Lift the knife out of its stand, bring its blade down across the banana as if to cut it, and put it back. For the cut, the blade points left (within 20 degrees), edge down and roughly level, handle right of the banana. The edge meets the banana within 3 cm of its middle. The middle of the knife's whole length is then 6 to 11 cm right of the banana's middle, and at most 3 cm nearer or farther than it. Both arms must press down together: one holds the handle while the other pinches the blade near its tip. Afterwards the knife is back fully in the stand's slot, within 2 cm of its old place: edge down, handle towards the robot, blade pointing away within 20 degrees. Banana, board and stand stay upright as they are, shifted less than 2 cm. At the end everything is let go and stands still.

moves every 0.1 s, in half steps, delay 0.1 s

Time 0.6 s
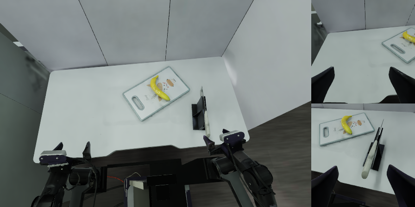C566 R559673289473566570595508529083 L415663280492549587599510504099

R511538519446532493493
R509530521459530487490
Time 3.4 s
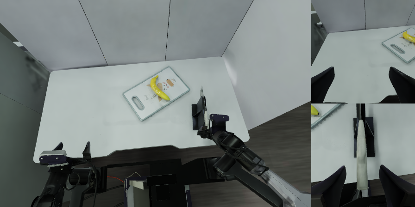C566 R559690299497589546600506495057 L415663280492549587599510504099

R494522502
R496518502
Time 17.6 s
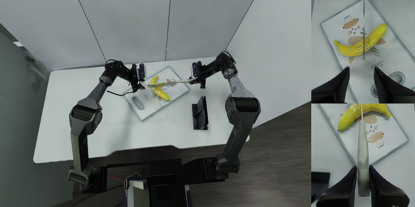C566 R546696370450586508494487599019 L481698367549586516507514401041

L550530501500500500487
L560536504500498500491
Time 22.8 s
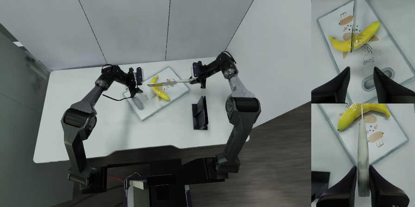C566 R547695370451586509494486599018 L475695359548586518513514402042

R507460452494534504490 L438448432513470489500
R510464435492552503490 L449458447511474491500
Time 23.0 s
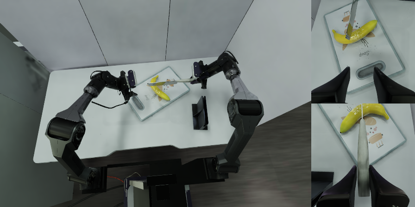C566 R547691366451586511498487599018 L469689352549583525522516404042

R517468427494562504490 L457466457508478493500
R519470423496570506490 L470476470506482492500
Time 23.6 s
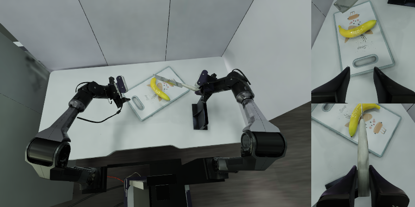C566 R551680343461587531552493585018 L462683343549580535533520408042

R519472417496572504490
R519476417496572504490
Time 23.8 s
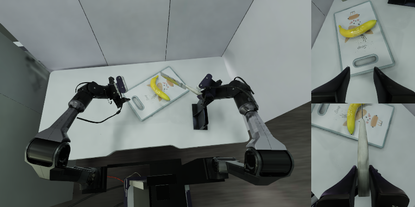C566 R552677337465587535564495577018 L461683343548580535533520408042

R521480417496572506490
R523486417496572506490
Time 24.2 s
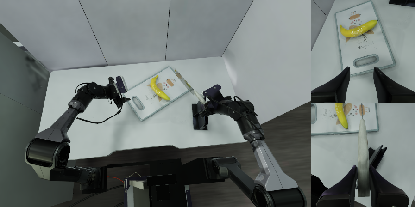C566 R555673321479588544588497547018 L461683343548580536535520408042

R523502423496566504490
R522504435496560504490
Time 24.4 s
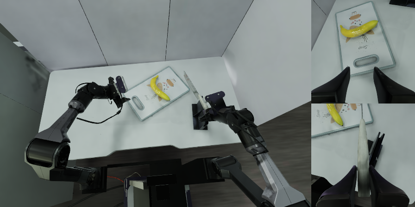C566 R556672314487588545595498530018 L461683343548580536535520409042

R520504443498552502490
R517506457498542502490
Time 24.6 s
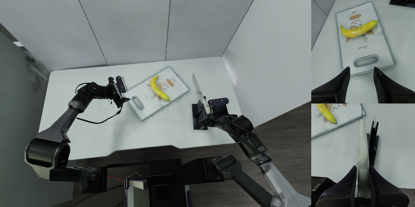C566 R558672306495589545599500511018 L461683343548580536535520409042

R514508467500536500490
R509516483502522500490
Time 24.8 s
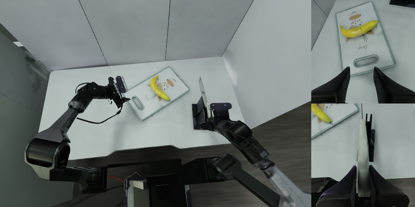C566 R559673302499590545600500501018 L461683343548580536535520409042

R506522494502514498490
R504518504502506498490
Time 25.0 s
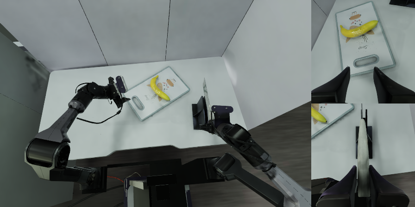C566 R559674301502590545600501495018 L461683343548580536535520409042

R500510506
R497502510
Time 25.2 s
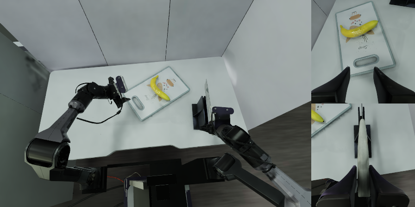C566 R560675300502590544600500495018 L461683343548580536535520409042

R497502510
R497500510
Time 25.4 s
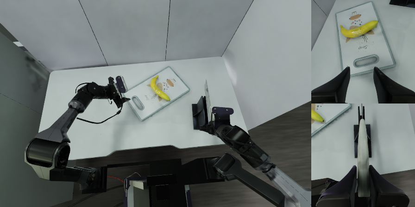C566 R560675300502590544600500495018 L461683343548580536535520409042

R497500510
R497500510
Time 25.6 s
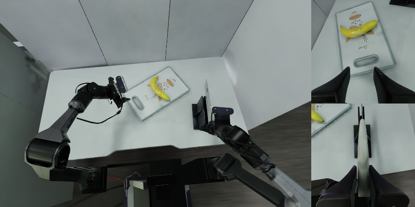C566 R560675300502589545600500495018 L461683343548580536535520409042

R497502508
R498502504
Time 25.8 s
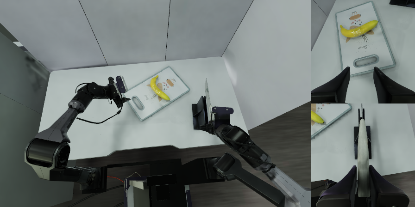C566 R560675301502589546600500495018 L461683343548580536535520409042

hold
hold
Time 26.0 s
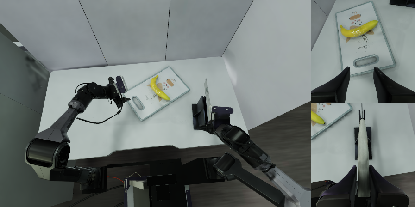C566 R560675301502589546600500495018 L461683343548580536535520409042

hold
hold
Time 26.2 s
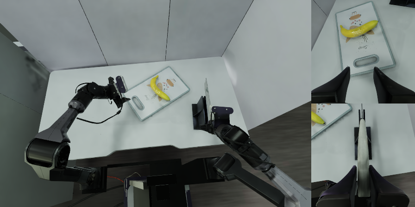C566 R560675301502589546600500495018 L461683343548580536535520409042

hold
R500506500
R500514498500498500490
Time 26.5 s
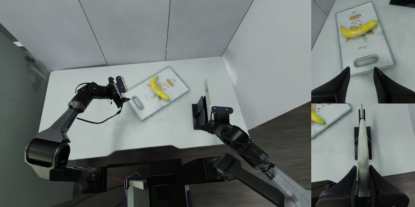C566 R560675301502589546600500495018 L461683343548580536535520409042

R500520500
R500524500
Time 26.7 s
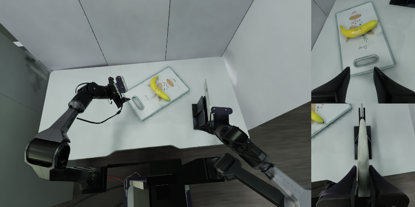C566 R560677301502589546600500496018 L461683343548580536535520409042

R500524502
R500522502
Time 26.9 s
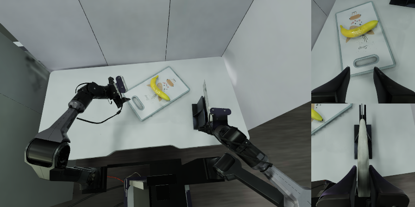C566 R559679301502589545600499497018 L461683343548580536535520409042

R502520502
R502520502
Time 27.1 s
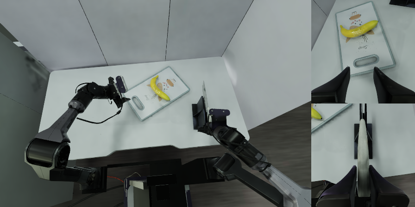C566 R559682301502589546600499497018 L461683343548580536535520409042

R502512502
R502504502
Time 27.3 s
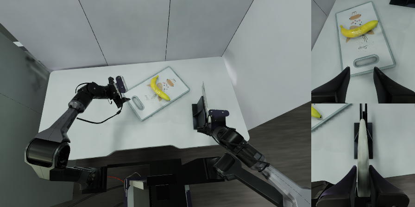C566 R559683301502589546600499497018 L461683343548580536535520409042

hold
hold
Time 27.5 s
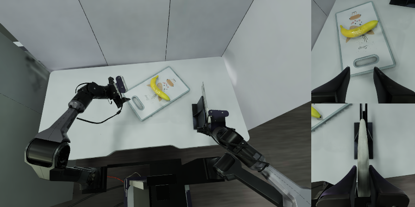C566 R559683301502589546600500497018 L461683343548580536535520409042

hold
hold
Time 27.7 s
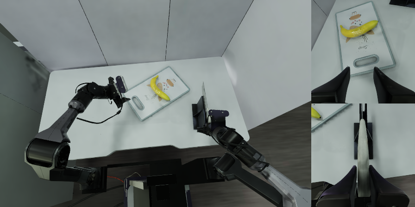C566 R559683301502589546600500497018 L461683343548580536535520409042

hold
hold
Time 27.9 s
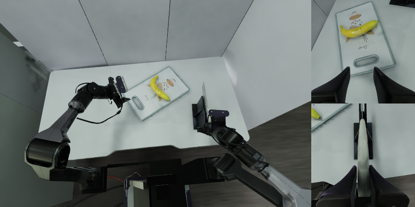C566 R559683301502589546600500496018 L461683343548580536535520409042

R500512500
R500526500
R500536500498500500490
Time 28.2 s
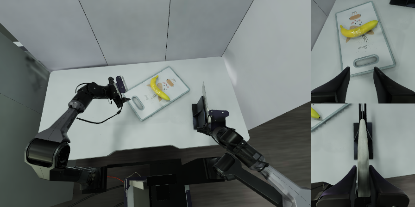C566 R559684301502589546600500496018 L461683343548580536535520409042

R498538500
R498532500
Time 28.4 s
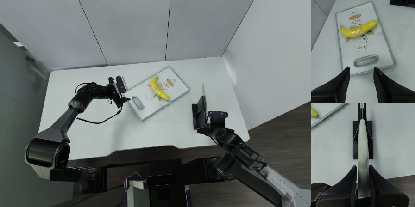C566 R560687301502589546600500496018 L461683343548580536535520409042

R498526502498502500490
R498516502
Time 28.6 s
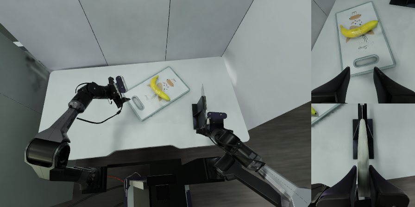C566 R559690301502589546600500496018 L461683343548580536535520409042

R500508500
R500504500498500498523
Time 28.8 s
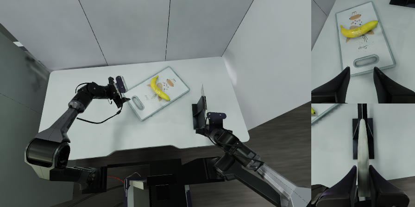C566 R559691301502589546600501495018 L461683343548580536535520409042

R500504498498500498523
R500504498498500498517
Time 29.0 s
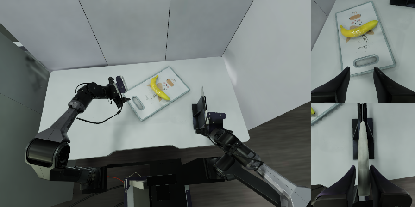C566 R559691302502589546600500495038 L461683343548580536535520409042

R500504498
R500504498
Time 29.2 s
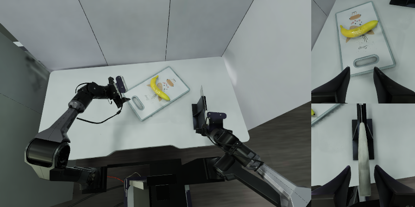C566 R560691302502589546600500495039 L461683343548580536535520409042

R500504498
hold
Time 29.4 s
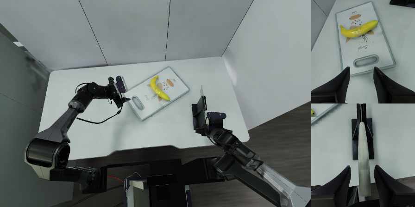C566 R560691302502589546600500495040 L461683343548580536535520409042

R500486496498500500507
R501470492498500500507
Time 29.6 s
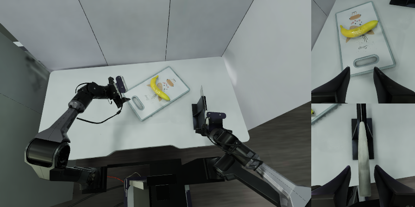C566 R560691302503589546600500495041 L461683343548580536535520409042

R501444488498500500511
R499424482498498502508
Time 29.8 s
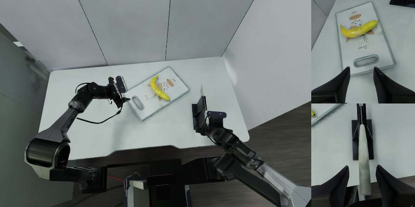C566 R559687302503589545600499495050 L461683343548580536535520409042

R499432482498498502510
R501444482498498500507
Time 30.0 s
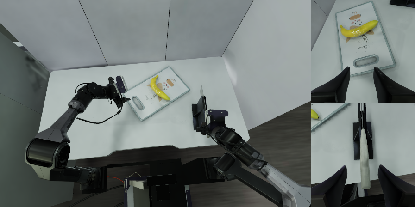C566 R559682301503589545600499495055 L461683343548580536535520409042

R501468486
R501486490
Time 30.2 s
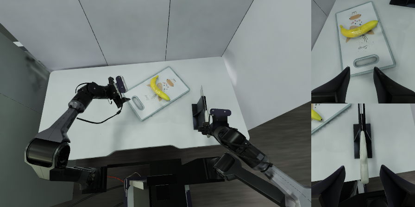C566 R559677300503589545600499495060 L461683343548580536535520409042

R503494492
R500496494
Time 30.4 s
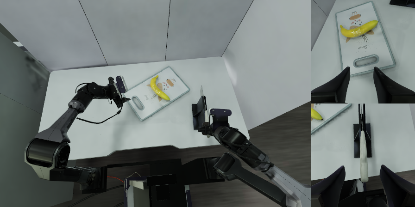C566 R559677300503589545600499495060 L461683343548580536535520409042

R500496496
R500496496
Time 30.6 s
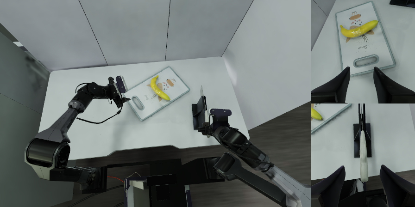C566 R559677300503589545600499496060 L461683343548580536535520409042

R500496496
R500498496
